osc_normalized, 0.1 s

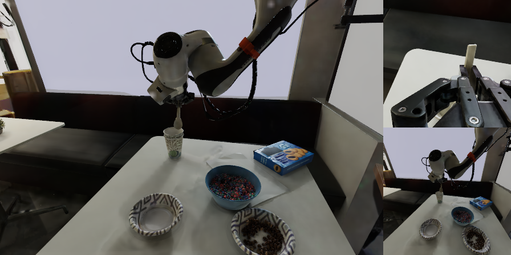R 790 -40 256, 45 -63 -63, -84 -54 -5, 10. Camera 320 531 466, 53 -75 -39, -82 -57 -2

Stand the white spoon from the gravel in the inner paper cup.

[0.052, -0.012, -0.004, -0.032, -0.017, 0.062, 1.00]
